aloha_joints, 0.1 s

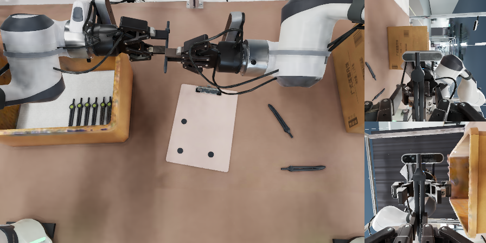R joints 11 24 26 -113 114 116 -55, 477 47 353, -1 100 8, -1 8 -100, 12. L joints -18 13 -7 -121 -102 114 45, 511 66 356, 2 -100 -9, 0 -9 100, 56. Camera 134 -24 853, 33 7 -94, 4 -100 -6
[-0.311, 0.227, -0.130, -2.109, -1.789, 1.986, 0.788, 0.63, 0.196, 0.416, 0.452, -1.979, 1.981, 2.023, -0.967, 0.14]

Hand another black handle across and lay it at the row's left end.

[-0.311, 0.227, -0.130, -2.110, -1.789, 1.986, 0.788, 0.58, 0.196, 0.416, 0.451, -1.979, 1.981, 2.023, -0.967, 0.00]
